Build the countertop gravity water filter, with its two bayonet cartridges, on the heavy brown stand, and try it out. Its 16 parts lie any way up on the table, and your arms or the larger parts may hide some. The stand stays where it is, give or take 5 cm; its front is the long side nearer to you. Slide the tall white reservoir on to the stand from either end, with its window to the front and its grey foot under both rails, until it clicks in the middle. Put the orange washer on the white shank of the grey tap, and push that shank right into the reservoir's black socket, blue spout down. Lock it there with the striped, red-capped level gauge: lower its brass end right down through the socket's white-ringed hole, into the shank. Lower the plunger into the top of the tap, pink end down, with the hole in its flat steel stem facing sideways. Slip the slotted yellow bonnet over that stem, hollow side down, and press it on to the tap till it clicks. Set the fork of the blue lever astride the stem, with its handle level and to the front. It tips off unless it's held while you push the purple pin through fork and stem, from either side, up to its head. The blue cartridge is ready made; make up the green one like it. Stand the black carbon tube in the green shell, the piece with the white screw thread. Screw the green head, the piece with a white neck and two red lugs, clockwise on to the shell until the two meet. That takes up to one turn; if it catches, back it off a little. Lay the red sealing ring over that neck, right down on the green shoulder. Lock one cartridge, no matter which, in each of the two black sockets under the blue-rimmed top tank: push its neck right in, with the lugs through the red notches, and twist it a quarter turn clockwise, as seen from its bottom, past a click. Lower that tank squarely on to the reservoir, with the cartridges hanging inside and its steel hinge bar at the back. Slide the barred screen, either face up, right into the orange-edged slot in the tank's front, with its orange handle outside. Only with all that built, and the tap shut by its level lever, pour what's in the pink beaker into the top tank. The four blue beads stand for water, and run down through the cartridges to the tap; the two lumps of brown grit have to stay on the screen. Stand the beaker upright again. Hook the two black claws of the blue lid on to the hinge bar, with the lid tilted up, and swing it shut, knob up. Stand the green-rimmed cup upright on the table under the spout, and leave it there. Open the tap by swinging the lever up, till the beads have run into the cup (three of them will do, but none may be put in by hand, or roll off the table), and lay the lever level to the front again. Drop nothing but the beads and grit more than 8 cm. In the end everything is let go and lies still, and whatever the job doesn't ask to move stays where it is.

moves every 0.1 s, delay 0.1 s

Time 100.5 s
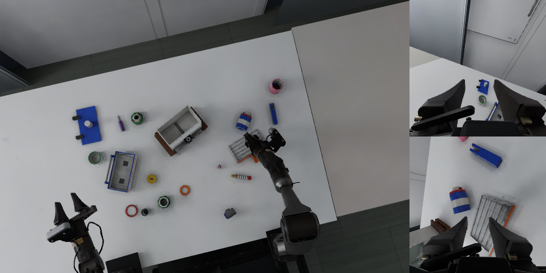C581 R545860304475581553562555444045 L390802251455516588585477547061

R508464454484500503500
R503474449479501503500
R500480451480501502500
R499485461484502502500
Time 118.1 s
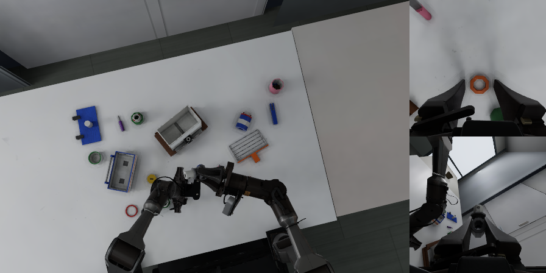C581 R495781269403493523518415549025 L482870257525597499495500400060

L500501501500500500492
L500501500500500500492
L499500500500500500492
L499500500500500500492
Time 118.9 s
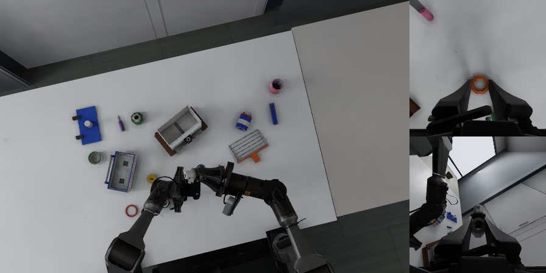C581 R495781269403493523518415549025 L483870257525597500496501400038

L499500499500500500492
L499500500500500500495
L499501500500500500495
L499500499499500500506
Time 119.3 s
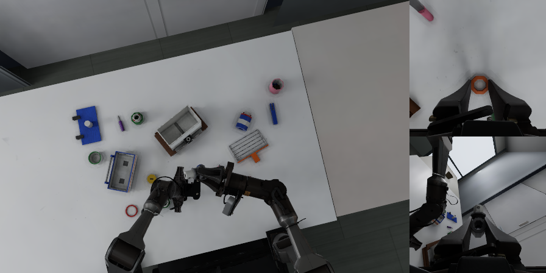C581 R495781269403493523518415549025 L483870257526597500495501400037

hold
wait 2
L499494500
L499488500
L500474499499497499500
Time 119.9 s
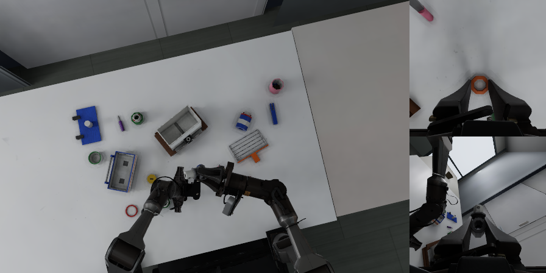C581 R495781269403493523518415549025 L483870257526597500495501400037

L500460500500494497500
L499453503500488494500
L497454505500483491500
L496456505499480489500
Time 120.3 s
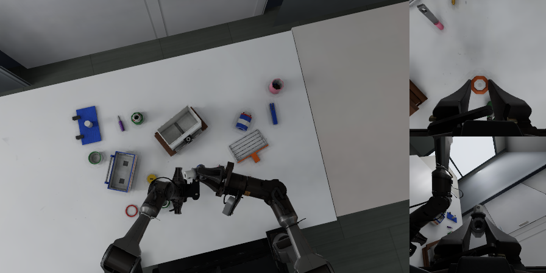C581 R495781269403493523518415549025 L483861256529596500502500400037

L496457504499478488500
L495458501498478487500
L494459500497479487500
L494459500497479486500
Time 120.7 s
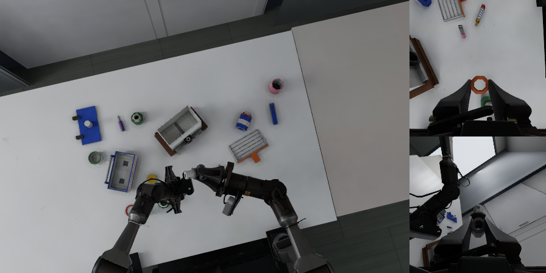C581 R495781269403493523518415549025 L482847258540591508525498403037

L495458500497480486500
L495458500497480485500
L494458500497480485500
L494458500497481484500
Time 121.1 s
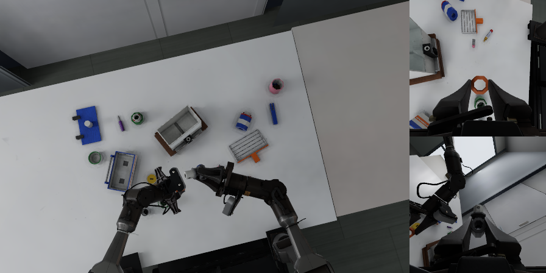C581 R495781269403493523518415549025 L480835260551585517545490411037

L494457500497481484500
L495456500497482483500
L495456500497482483500
L495456500497483482500
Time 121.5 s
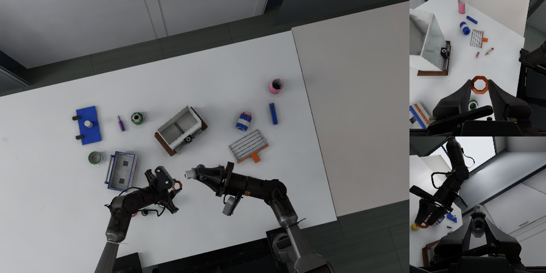C581 R495781269403493523518415549025 L478822261560575527561479423037

L495456500496483482500
L495455500496484481500
L496455500496485481500
L496454501496486480500
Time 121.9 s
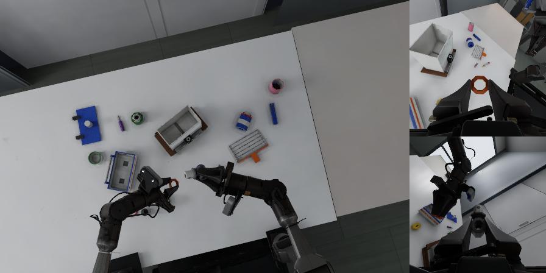C581 R495781269403493523518415549025 L476809262567564537569464437037

L497453501496487480500
L497451502496488479500
L498450502496489478500
L500450502495490478500
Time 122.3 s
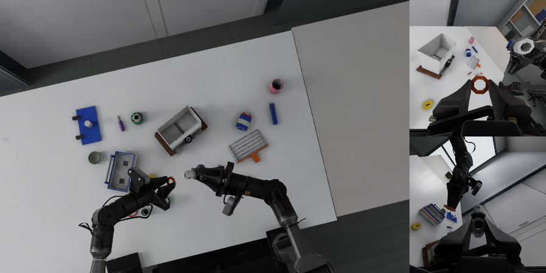C581 R495781269403493523518415549025 L475797264573552544568446451037

L501451501495491478500
L503454501494493478500
L505456501493495477500
L510463502491498478500
